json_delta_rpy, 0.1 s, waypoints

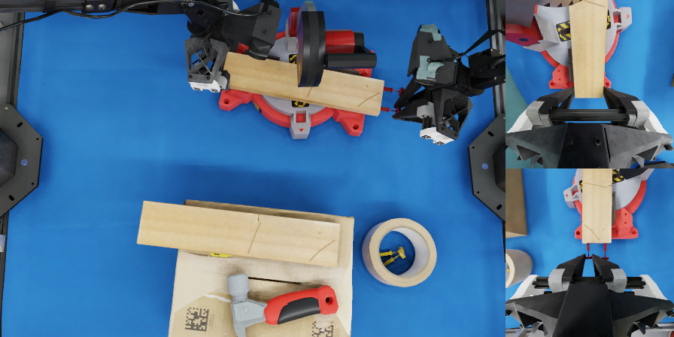R 98 -250 57, 1 48 -88, 98 -17 -8, 13. L 170 50 59, -6 -27 -96, -98 18 0, 61. Camera -178 7 784, 23 0 -97, 2 -100 1

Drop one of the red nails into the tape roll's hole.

{"right": {"position": {"x": -2.3, "y": -13.0, "z": -1.0}, "rotation": {"roll": -0.1, "pitch": -0.2, "yaw": 0.5}, "grip": 0.00}, "left": {"position": {"x": 1.5, "y": 1.0, "z": -0.2}, "rotation": {"roll": 0.6, "pitch": -0.1, "yaw": -0.1}, "grip": 0.67}}
